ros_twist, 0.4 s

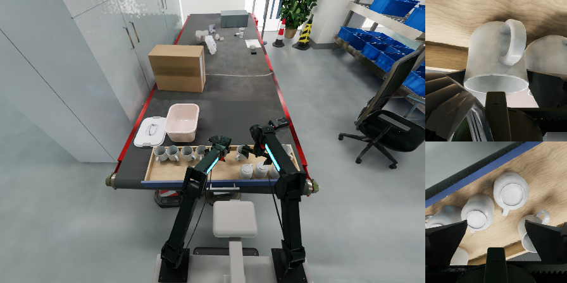R 447 -161 169, 6 -3 -100, 46 89 0, 88. L 580 63 80, 61 19 -77, -30 95 0, 78. Camera -66 53 959, 64 3 -77, 1 -100 -3

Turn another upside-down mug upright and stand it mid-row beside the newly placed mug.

right_twist: {linear: {x: 0.000, y: 0.000, z: 0.000}, angular: {x: 0.00, y: 0.00, z: 0.00}}
right_gripper: {position: 0.088}
left_twist: {linear: {x: 0.002, y: 0.001, z: -0.003}, angular: {x: 0.01, y: 0.00, z: -0.01}}
left_gripper: {position: 0.088}
